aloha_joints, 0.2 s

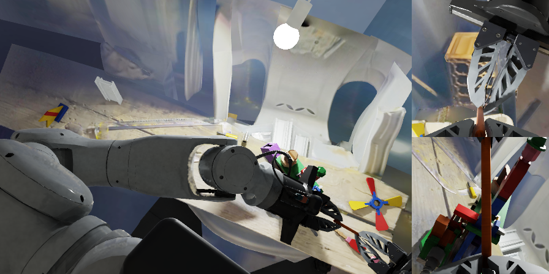R joints -99 -13 56 -98 18 -40 27, 299 -207 231, 27 86 -44, 91 -7 41, 5. L joints 81 -56 -36 -118 -9 26 -22, 280 -134 284, 25 -87 -44, -97 -21 -14, 6. Camera 78 26 972, 27 19 -94, 59 -81 0
[1.410, -0.974, -0.633, -2.065, -0.158, 0.457, -0.390, 0.07, -1.734, -0.228, 0.980, -1.711, 0.317, -0.691, 0.463, 0.07]

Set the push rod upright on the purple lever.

[1.411, -0.971, -0.633, -2.066, -0.158, 0.458, -0.390, 0.00, -1.734, -0.228, 0.980, -1.711, 0.317, -0.691, 0.463, 0.25]
